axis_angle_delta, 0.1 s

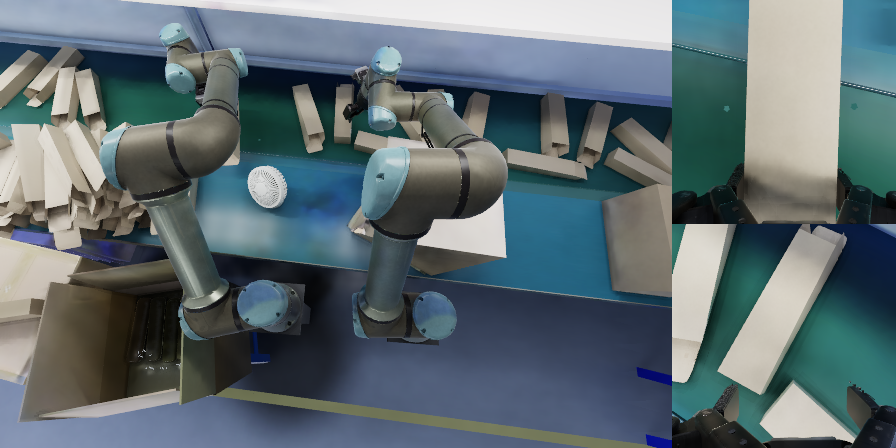R 692 -12 137, 27 15 -95, 49 -87 0, 88. L 700 501 90, -4 -16 -99, -19 97 -15, 69. Camera -40 34 972, 34 2 -94, 7 -100 1

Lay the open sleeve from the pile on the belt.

right rotation: -0.36 0.91 -0.19 0.1
left position: -0.5 -4.2 0.0; rotation: 0.00 0.00 -1.00 17.0; gripper: 6.9
